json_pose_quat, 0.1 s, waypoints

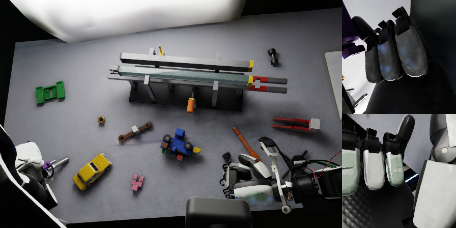R 245 -53 53, 28 17 -94, 55 -84 1, 29, tips 48 100 69, 50 47 74, 23 76 8, 36 74 -7, 49 74 -22. L 187 484 52, 12 -14 -98, 72 69 -1, 23, tips 27 -103 63, 26 -55 66, 13 -81 3, 28 -79 -10, 44 -78 -23. Camera 142 22 852, 28 12 -95, 7 -99 -11
{"right": {"position": [0.245, -0.053, 0.053], "rotation": [0.044, -0.945, -0.282, -0.162], "gripper": 0.029, "thumb": [0.048, 0.100, 0.069], "index": [0.050, 0.047, 0.074], "middle": [0.023, 0.076, 0.008], "ring": [0.036, 0.074, -0.007], "little": [0.049, 0.074, -0.022]}, "left": {"position": [0.187, 0.484, 0.052], "rotation": [0.083, 0.389, 0.917, -0.039], "gripper": 0.023, "thumb": [0.027, -0.103, 0.063], "index": [0.026, -0.055, 0.066], "middle": [0.013, -0.081, 0.003], "ring": [0.028, -0.079, -0.010], "little": [0.044, -0.078, -0.023]}}

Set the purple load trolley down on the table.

{"right": {"rotation": [0.047, -0.944, -0.281, -0.167], "gripper": 0.035, "index": [0.050, 0.048, 0.074]}, "left": {"position": [0.188, 0.483, 0.050], "rotation": [0.082, 0.388, 0.917, -0.037], "gripper": 0.000, "thumb": [0.027, -0.100, 0.062], "index": [0.026, -0.056, 0.065]}}
